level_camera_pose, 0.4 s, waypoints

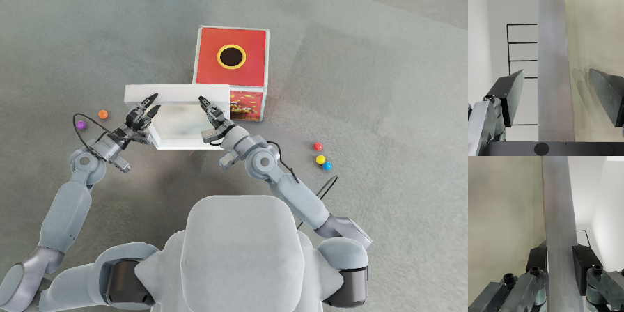R -113 987 532, -65 0 76, 0 -100 0, 20. L -246 988 525, 63 0 77, 0 100 0, 60. Camera 1490, 0 95 32, 100 0 0
R472747383435500576500400500020 L439747381563500577500600500060

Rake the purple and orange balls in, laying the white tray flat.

R472747383435500576500400500000 L439747382563500578499600500003
